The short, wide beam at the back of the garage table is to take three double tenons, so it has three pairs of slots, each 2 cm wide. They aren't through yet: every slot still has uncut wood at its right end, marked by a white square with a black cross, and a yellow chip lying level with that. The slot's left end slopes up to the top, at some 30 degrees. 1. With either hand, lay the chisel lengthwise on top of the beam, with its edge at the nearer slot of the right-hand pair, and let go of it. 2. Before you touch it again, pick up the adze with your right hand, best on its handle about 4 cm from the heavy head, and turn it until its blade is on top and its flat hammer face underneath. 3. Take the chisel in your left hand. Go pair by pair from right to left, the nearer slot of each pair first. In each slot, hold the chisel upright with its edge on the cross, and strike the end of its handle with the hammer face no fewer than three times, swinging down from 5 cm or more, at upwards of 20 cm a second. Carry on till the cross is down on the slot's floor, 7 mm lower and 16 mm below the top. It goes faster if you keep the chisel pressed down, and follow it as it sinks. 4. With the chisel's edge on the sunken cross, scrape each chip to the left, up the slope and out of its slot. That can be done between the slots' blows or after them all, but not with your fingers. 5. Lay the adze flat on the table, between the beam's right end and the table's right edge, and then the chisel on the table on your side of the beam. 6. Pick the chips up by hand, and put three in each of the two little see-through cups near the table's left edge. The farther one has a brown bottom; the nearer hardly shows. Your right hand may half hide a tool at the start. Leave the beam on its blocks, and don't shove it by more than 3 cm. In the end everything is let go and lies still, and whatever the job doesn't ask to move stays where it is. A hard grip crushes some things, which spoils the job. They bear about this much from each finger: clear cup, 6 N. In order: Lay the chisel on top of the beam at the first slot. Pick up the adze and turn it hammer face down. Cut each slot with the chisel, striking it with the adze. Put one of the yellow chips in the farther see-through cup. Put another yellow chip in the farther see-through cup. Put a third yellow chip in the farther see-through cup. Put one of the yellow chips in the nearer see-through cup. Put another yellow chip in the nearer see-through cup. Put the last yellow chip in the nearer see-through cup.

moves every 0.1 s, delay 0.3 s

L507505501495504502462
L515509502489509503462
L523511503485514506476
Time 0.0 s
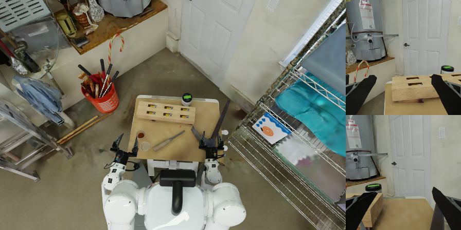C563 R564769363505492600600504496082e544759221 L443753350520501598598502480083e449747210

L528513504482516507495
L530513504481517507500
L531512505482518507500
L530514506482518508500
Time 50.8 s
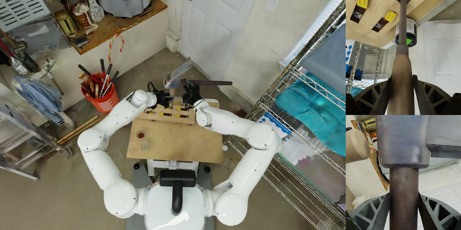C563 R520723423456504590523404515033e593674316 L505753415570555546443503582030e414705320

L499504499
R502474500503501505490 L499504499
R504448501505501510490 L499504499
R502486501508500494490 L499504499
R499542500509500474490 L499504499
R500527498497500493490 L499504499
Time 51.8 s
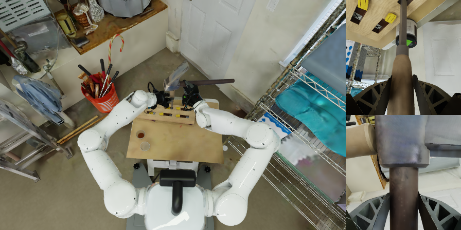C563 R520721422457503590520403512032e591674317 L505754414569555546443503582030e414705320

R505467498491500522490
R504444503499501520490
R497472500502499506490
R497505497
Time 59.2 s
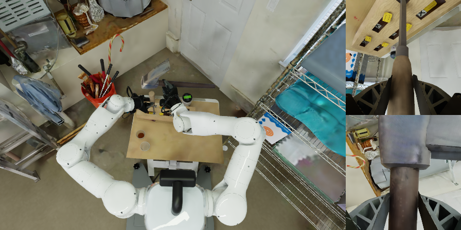C563 R490715412457498590519402507033e578672322 L475752405569557545444502583030e398703303

R497542499507499477490 L497507499
R499533497497499492490 L497507499
R505466500491501522490 L497507499
R503479503501502506490 L497505499
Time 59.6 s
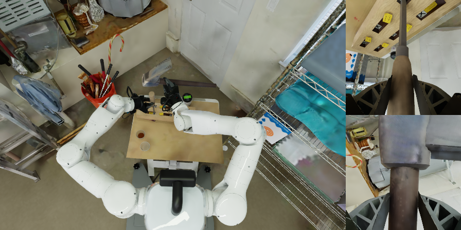C563 R489718413456499590513401505033e579672322 L475753404569557545444502583030e398703303

R497541499508499477490 L497505499
R499532497497499492490 L497505499
R505467500491500521490 L497505499
R503478503501501506490 L497503500
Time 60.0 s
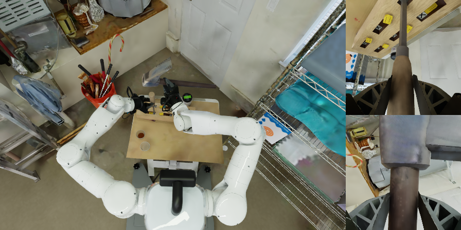C563 R490714413457496590520402505033e579672322 L475753404569557545444503583030e398703303

R497541498507499477490 L497503500
R499533496496500492490 L497503500
R504467500491501521490 L498503500
R500500500500500500490
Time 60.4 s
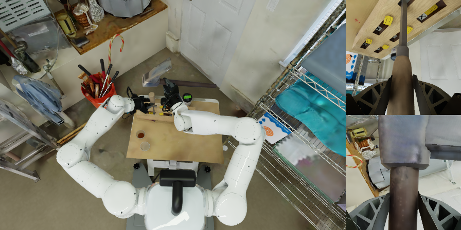C563 R489719413456498590513401505033e578673322 L475754404569558545444503583030e398703303

R500500500500500500490
R500533495488500502467
R504502500497501504468
R499498501502500501468
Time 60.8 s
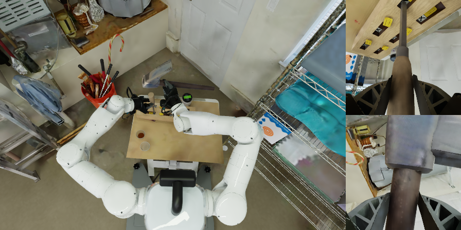C563 R489722412455503589518402512033e577674323 L474754404568558545444503583030e398703303

R500506499500500500468
R501506500
R501503500
R501502500
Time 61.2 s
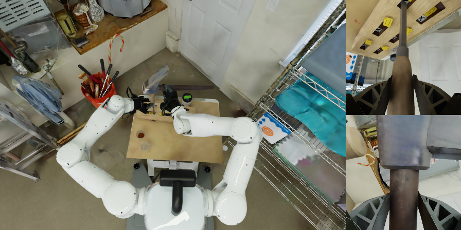C563 R490722412456502590522403514033e577676324 L474754404568558545444503583030e398703303

R500503500
R500503500
R501502500
hold
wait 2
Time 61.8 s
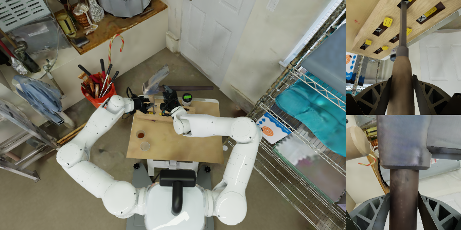C563 R490723412456503590522403514033e577676324 L474754404568558545444503583030e398703303

hold
R500489500500500502490 L500497500
R500478500501500504490 L500493500
R498461500502500507490 L500493500
R497452499502500509490 L501494501
R497467499501499506490 L502494501
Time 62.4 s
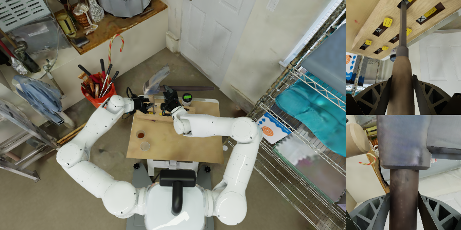C563 R491722412457503590523404514033e578675324 L474754404568559545443503582030e398703303

R497487499 L503494501
R497501499 L503494501
R498500499 L503494501
L498495501
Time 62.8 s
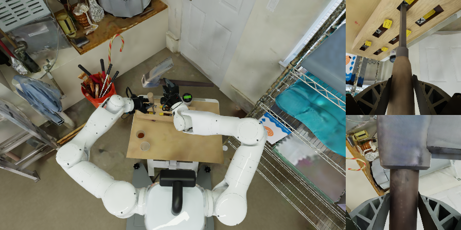C563 R491708413457497590532406512033e580672321 L474754404567559544443503582030e398703303

L492497501
L486499503
L485499503
L485494502
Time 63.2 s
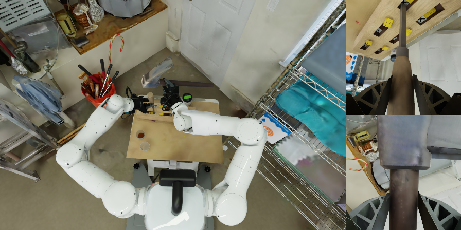C563 R490709412457497590531406512033e580672321 L473754404568559544444503583030e398703303

L486490502
R500500505 L486489503
R500500511 L485489503
R502500520 L483491503
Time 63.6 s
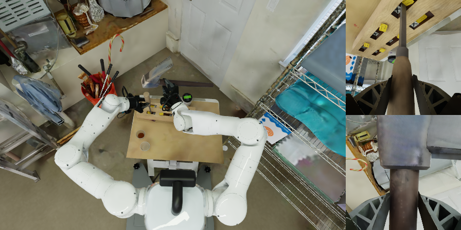C563 R490709412457498590531406512033e580672321 L467753405568559544444503583030e397702302

R504501525 L482493503
R505501526 L491490502
R505502526 L501486501
R504502516 L520490512
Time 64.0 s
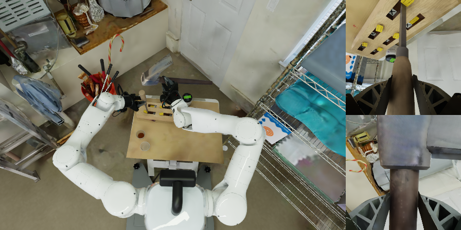C563 R489708417456497590532406513033e579673322 L461750405568559544444503583030e396701301

R504502507 L533496525
R502502502 L541500530
R502502501 L541500530
R502502501 L526499518
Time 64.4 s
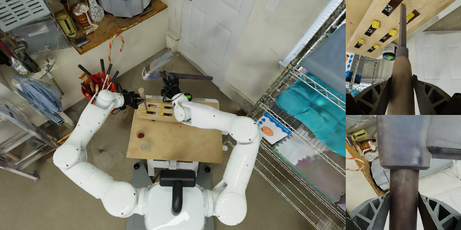C563 R490708425456497590532406512033e577674324 L463748409567559545443503582030e398701303

R502502502 L512498505e506506506
R502502501 Le500506500
R502501501
hold
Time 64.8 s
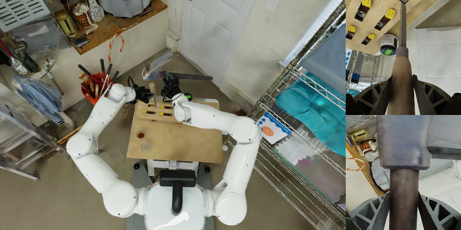C563 R490708425456497590532406512033e576674324 L476748417568559544443503582030e406702313

hold
hold
hold
hold
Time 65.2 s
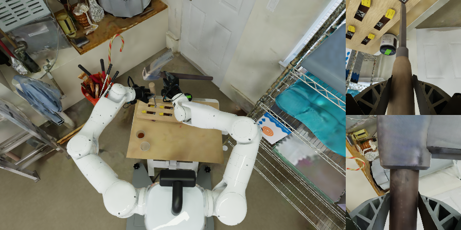C563 R491709425457497590531406512033e576674324 L476748417568559545443503582030e406703313

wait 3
L500502500497499502490
L499504500495498504490
L500503501498499502490
L500505501
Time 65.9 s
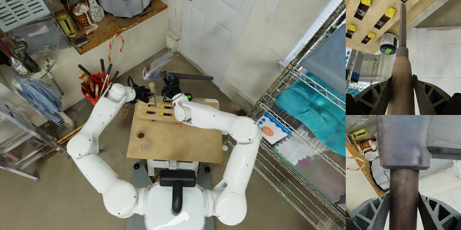C563 R491709425457497590531406512033e577674324 L476748417567559544443504582030e406703313

L499510501
L499513500
L499516500
L499517500
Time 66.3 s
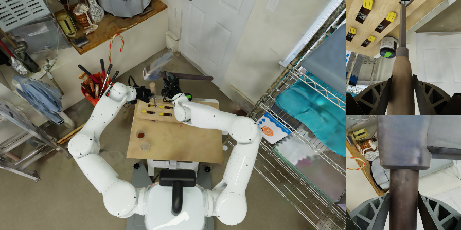C563 R491709425457497590531406512033e577674324 L476750417566562543442505581030e407703314

L499511500
L498511499
L497511498
L497511498
